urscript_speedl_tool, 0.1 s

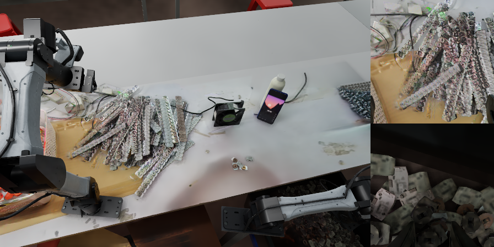R 719 1061 236, 24 96 15, 51 0 -86, 32. L -319 519 501, 4 87 49, 100 0 -9, 98. Camera 842, 2 82 57, 100 -3 0

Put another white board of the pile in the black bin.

speedl(in_tool([-0.031, -0.031, -0.154, 0.02, -0.10, 0.03]), a=5) # right
rq_move(171) # right
speedl(in_tool([0.000, 0.000, 0.000, 0.00, 0.00, 0.00]), a=5) # left
rq_move(0) # left
